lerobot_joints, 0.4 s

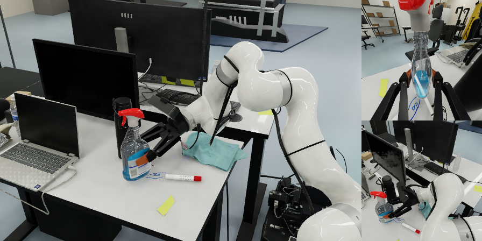R joints -32 -48 -86 -108 82 39, 687 -65 97, 36 89 -29, 93 -37 0, 63. Camera 62 712 803, 43 -76 -49, -87 -49 0
{"j1.pos": -31.5, "j2.pos": -47.8, "j3.pos": -85.8, "j4.pos": -108.2, "j5.pos": 82.3, "j6.pos": 38.9, "grip.pos": 41}

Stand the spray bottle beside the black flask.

{"j1.pos": -37.8, "j2.pos": -47.7, "j3.pos": -85.0, "j4.pos": -103.1, "j5.pos": 78.7, "j6.pos": 39.0, "grip.pos": 15}
